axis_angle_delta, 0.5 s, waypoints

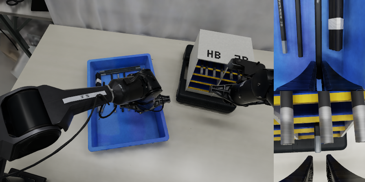R 415 -267 129, 33 -1 -94, -1 -100 0, 17. L 349 -1 51, 15 4 -99, 37 -93 2, 7. Camera 82 -42 654, 47 12 -87, 24 -97 0

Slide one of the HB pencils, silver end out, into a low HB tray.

right position: -11.9 2.2 1.9; rotation: 0.17 -0.26 0.95 4.8; gripper: 3.0
left position: -3.1 2.3 5.7; rotation: -0.02 -0.01 -1.00 28.9; gripper: 0.0
